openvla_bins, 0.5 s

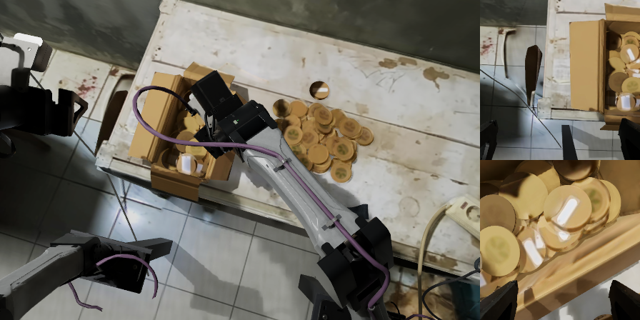R -45 -72 705, -21 -9 97, 70 -70 9, 65. L -308 -99 511, 12 -27 95, 97 23 -6, 90. Camera 787, -1 -21 -98

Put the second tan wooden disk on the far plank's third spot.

76 157 129 125 129 109 185 128 128 128 128 128 128 255
